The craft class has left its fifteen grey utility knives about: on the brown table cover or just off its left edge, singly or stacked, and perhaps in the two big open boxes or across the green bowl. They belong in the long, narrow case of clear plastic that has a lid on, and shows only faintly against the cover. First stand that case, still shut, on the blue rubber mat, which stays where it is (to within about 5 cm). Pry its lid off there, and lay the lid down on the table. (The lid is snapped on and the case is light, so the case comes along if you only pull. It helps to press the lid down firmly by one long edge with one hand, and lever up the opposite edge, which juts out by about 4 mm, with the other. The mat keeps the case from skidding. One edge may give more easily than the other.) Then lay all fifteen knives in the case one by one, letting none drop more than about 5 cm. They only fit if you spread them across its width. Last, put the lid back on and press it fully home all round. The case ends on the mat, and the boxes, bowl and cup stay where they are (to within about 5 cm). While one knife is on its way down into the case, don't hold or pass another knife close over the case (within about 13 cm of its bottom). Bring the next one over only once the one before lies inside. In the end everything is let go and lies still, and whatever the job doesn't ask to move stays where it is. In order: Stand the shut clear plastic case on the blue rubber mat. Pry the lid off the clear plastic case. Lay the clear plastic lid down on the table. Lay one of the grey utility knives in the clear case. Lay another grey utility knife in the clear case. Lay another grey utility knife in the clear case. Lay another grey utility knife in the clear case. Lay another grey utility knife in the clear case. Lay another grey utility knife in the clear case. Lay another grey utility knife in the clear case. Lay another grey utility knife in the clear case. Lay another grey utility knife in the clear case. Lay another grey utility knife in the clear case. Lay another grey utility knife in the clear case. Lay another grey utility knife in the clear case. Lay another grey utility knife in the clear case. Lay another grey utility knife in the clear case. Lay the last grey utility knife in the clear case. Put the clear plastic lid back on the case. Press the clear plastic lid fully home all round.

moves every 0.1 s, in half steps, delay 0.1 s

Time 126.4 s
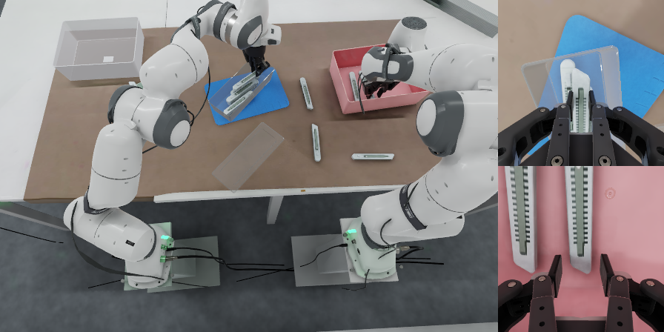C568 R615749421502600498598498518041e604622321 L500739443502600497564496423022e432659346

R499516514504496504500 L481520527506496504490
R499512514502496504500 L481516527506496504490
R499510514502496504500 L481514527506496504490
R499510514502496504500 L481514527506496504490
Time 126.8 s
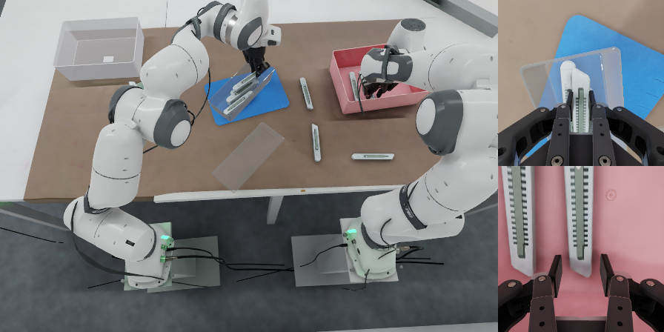C568 R615750421502600499598498518041e604622322 L500740444502600497564497423022e432659346

R499510514502496504500 L483514523506496504490
R499508512 L489510516
R500504510 L498504508
R498498508
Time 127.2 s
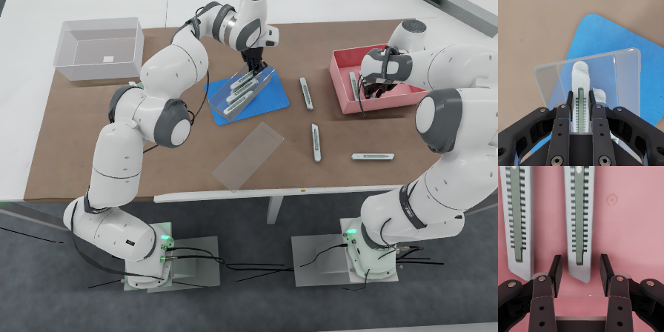C568 R615751422501600499598500520041e604623323 L497743447500600500565500424022e432660347

R496496508 L504496498
R496496504 L504496498
R498496502
hold
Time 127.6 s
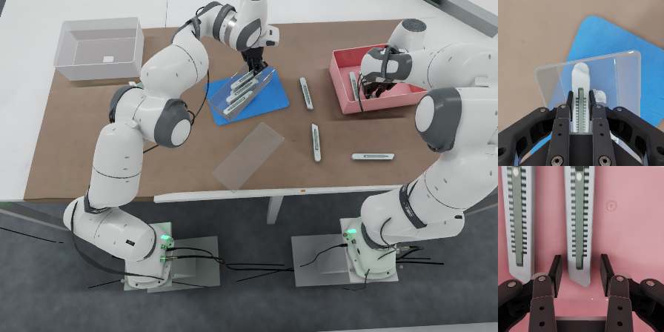C568 R614751423500600500598500520041e604623323 L497742447500600500565500424022e432660347

hold
hold
R500500496
R498500496
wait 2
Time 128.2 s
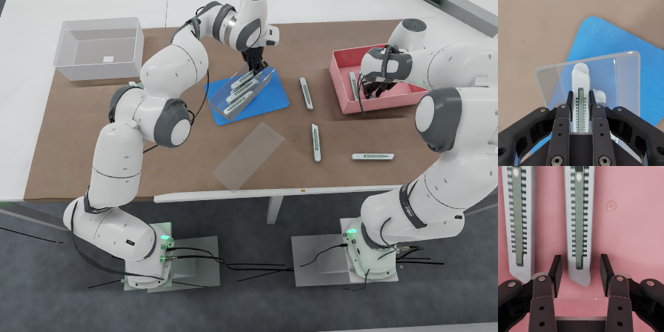C568 R614751423500600500598500520041e604623323 L497742447500600500565500424022e432660347

hold
hold
R500500500500502500460 L498500498498500500519
R500500500500502500460 L498500498498500500519
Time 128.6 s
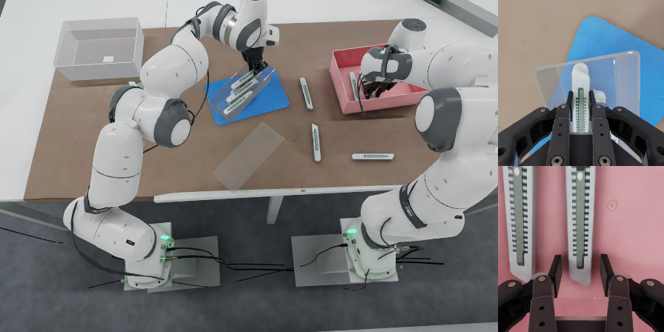C568 R614751423500600499598500520041e604623323 L497742447500600500565500424022e432660347

R500500500500502500460 L498500498498500500519
R500500500500502500475 L500500498498500500510
R500500500500500500478
R500500500500500500478
